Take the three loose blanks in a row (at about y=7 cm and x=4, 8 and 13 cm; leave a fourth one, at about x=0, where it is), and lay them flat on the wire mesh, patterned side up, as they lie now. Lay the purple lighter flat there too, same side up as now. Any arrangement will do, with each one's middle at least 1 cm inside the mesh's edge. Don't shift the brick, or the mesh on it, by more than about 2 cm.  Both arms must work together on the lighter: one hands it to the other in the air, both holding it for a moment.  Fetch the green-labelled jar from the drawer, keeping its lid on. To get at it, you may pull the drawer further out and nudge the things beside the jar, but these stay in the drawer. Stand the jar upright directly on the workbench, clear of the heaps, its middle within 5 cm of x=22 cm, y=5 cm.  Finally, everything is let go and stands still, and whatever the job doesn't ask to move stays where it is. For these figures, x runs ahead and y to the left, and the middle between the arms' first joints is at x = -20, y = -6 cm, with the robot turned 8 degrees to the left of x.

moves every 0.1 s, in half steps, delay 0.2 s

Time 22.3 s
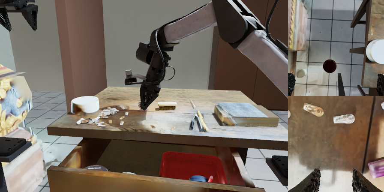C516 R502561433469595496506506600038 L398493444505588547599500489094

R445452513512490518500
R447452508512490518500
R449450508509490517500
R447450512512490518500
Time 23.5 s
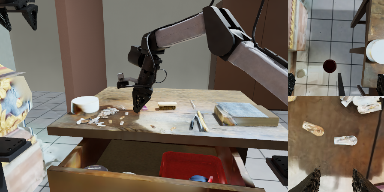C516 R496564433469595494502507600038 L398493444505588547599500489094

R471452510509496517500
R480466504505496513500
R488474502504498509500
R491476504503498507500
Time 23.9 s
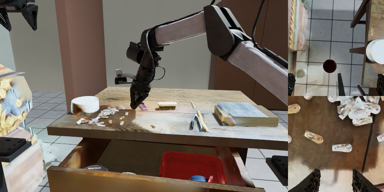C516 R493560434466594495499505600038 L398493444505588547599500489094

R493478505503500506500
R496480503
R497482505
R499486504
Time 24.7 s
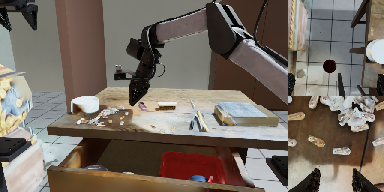C516 R492557434462593496498503600038 L398493444505588547599500489094

hold
R500504502
R502506502
R502506500
R502508500
R504508499
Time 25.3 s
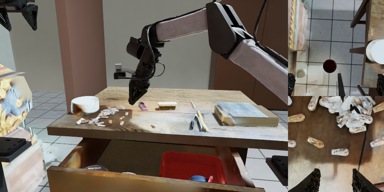C516 R492556434462592497498503600038 L398493444505588547599500489094

R490524502
R480538504500500500500
R476542505
R478564502
R484576499493500495500
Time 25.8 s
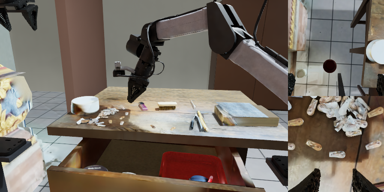C516 R489554435459591499498500600038 L398493444505588547599500489094

R488572500493502495500
R492564500493502497500
R492556500495502497500
R491554498
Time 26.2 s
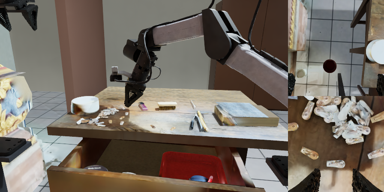C516 R487560436460592498497501600038 L398493444505588547599500489094

R495558495493502497500
R497562493493502495500
R500564492493502495500
R504570489491502494500
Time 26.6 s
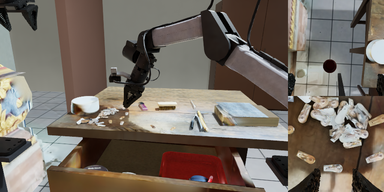C516 R486560437458591500497498600038 L398493444505588547599500489094

R508570486490502492500
R506562489490504492500
R506560489490502492500
R508558486490502492500
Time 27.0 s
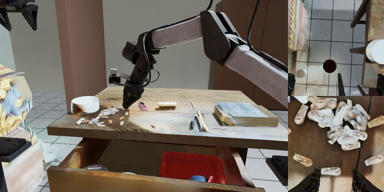C516 R485561437458591501497498600038 L398493444505588547599500489094

R508558486490502492500
R508558486490502492500
R508554488490502492500
R506540491493502493500
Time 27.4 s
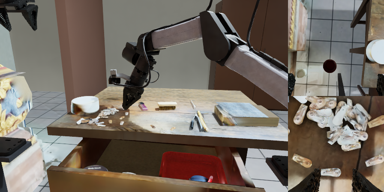C516 R485563436458591500497499600038 L398493444505588547599500489094

R505518495
R504508497
R504508497
R506508497
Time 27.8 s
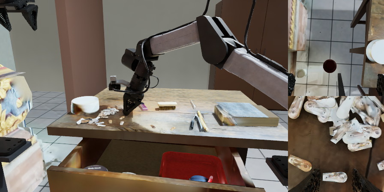C516 R486567436460592498498502600038 L398493444505588547599500489094

R506508497
R504508497
R504508497
R504508497
R504508497
R504508497
R504508497
R504508497498500498481
R504508497498500498481
R506504499500500498490
R506504499500500498495
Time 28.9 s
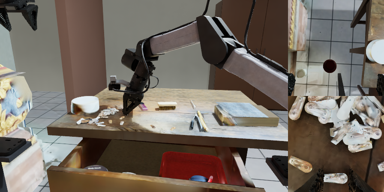C516 R485567435459591497498502600025 L398493444505588547599500489094

R506506499500500498495
R506506499500500498495
R506506499500500498505
R506506499
R506506499
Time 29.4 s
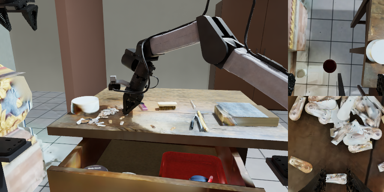C516 R485567435459591497498502600025 L398493444505588547599500489094

R506506499
R506506499
R506506499
R506506499
R506506499
R506506499
R506506499
R506506499
R506506499
R506506499
R513478493
R518448488
R534418487499502496490
R550388486500506498490
R578368491500510498490
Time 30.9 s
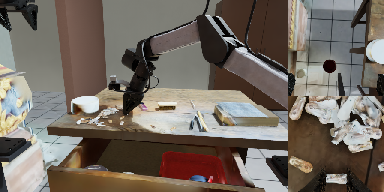C516 R486567435460591497498502600025 L398493444505588547599500489094

R562372502505510503490
R569360521512514508490
R577370530514518510490
R591382527512520510490
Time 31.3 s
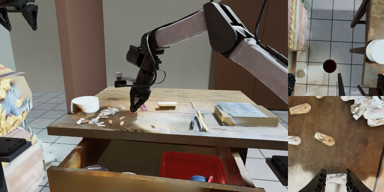C516 R495560430464593493500508600025 L398493444505588547599500489094

R590382536516522511490
R562390537519516513490
R558400538521516514490
R564410535521516514490
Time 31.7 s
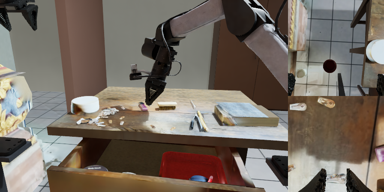C516 R510554430467594493510511599025 L398493444505588547599500489094

R583416529519518513490
R564412537521516514490
R562412539525516516490
R564418535525514514490
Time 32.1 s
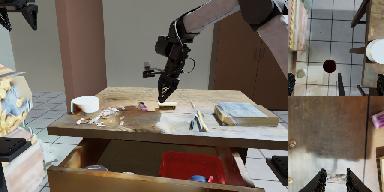C516 R522553430467594494518512598025 L398493444505588547599500489094

R577426528523516512490
R562426535523512512490
R564428535525512514490
R567430532525510512490
